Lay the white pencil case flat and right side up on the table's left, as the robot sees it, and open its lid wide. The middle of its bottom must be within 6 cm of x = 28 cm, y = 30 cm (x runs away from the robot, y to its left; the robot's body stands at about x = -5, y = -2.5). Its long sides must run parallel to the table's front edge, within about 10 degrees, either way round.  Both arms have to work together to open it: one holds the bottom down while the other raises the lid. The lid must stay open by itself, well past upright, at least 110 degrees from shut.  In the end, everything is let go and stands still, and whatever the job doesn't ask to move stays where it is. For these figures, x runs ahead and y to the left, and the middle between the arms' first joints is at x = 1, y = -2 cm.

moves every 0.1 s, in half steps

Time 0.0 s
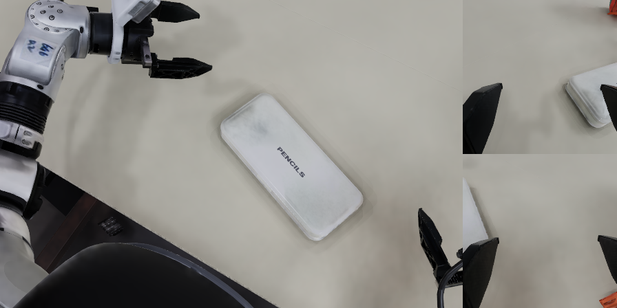C569 R572640290488536593599494515081e552631208 L494641344594531513520482404081e443624291

R493502500500496496470 L501504495501500502470
R486506499498492492470 L503508489502500503470
R475510497495484484483 L505512481503502505483
R469512495495480480500 L507512477503502505500
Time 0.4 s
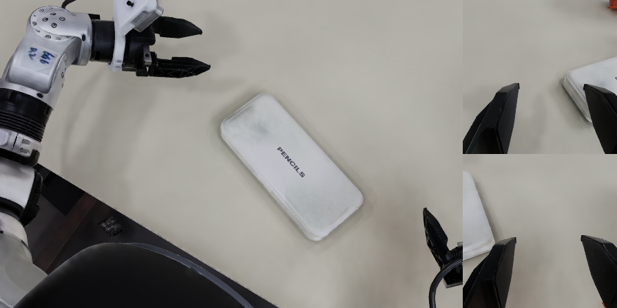C569 R569641290485538592597489520052e552631208 L494643341593534513519484403052e442626289

R462514495493476476500 L508516471503502505500
R457516495493474474500 L509518469504502507500
R452518494492470472500 L510518466504502507500
R451520492491470470500 L510518466505504509500
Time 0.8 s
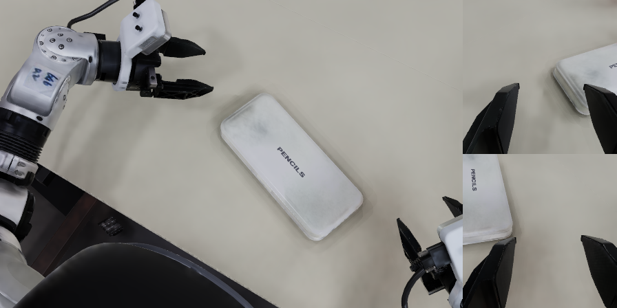C569 R561643290477544587590476537052e553630207 L495647336592538512519486403052e439629285

R449520493491470470500 L510522463505504509500
R449520493491470470500 L510524463506502510500
R452518494492470472500 L509522464506502510500
R459516494493474474500 L507518470505502509500
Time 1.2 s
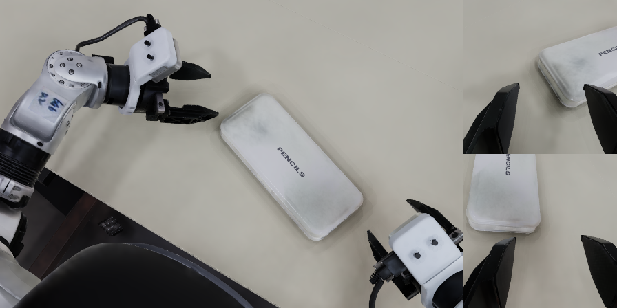C569 R552646289470553579577464553052e554628207 L497651329590542512518490402052e437631281

R471512494495480480500 L505514478503502505500
R476510496495484484500 L503514482501502506500
R482508497497488488500 L502512485
R482508497497488488500 L502512485500500504500
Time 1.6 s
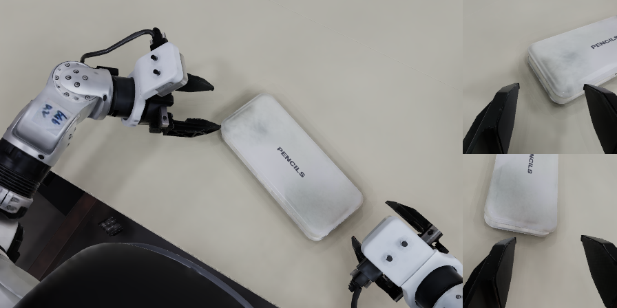C569 R547648289468558575568459561052e556627208 L497652326589545511517492402052e436632279

R486508497497490488500 L502512487
R487506498498490489500 L502512487502500503500
R486506497497490490500 L502510487
R489504497497492490500 L501508490502500503500
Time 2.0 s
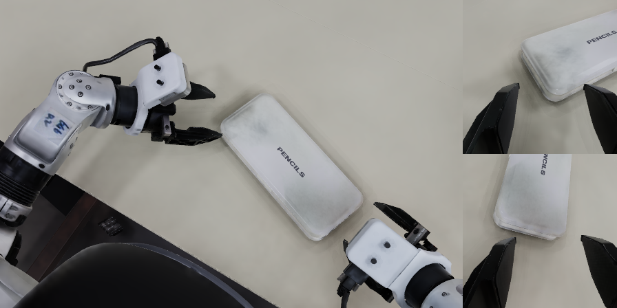C569 R543648289466561572561456566052e556626208 L498654324588546512517493402052e436632277

R495502499499496494500 L500506493
L498506497
L499504498
L499504498
L499504498
hold
R498518504 L501522497
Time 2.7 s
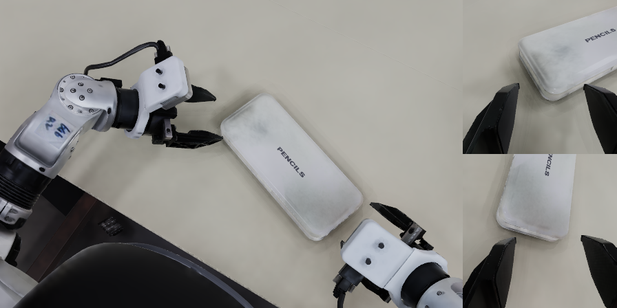C569 R543649289467562571560455566052e556626209 L498655323588546512517493402052e436633277

R495534508 L504538495
R495532508 L504536495
R492526507 L505530497
R490524511 L509526495
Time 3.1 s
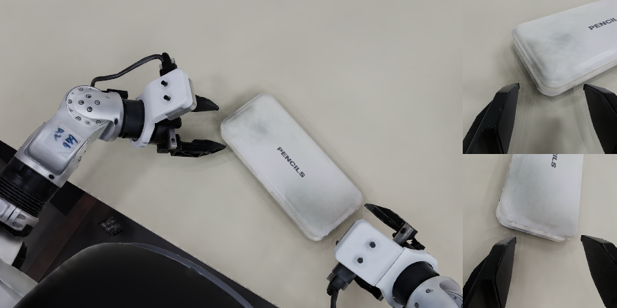C569 R542654290467562571560455566052e555628209 L499660322588547512517493402052e437635275

R488520514 L515520493
R488512514 L517512494
R492506510 L514506496
R494502509 L513504494
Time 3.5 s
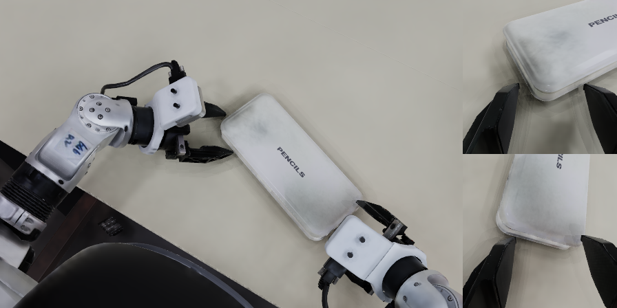C569 R541656292467562571560455567052e554629211 L501663321588547512517493402052e438636275

R492500510 L512502493
R492500510 L512500493
R492500510 L511498491
R490498511 L512498488
